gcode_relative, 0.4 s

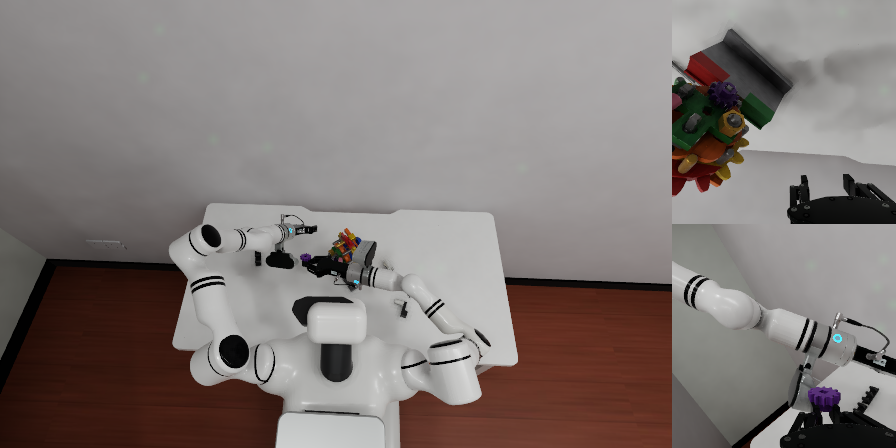R 337 106 284, 28 94 -19, 81 -34 -48, 15. L 519 123 175, 55 -36 -75, 23 93 -28, 46. Camera -157 -18 1373, 50 3 -87, 4 -100 -2

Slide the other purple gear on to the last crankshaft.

T1 G91 G1 X5.5 Y-6.4 Z-16.1 A-1.2 B13.3 C-9.8 S0.0
T2 G91 G1 X0.2 Y-0.3 Z0.4 A0.0 B0.0 C0.0 S45.8
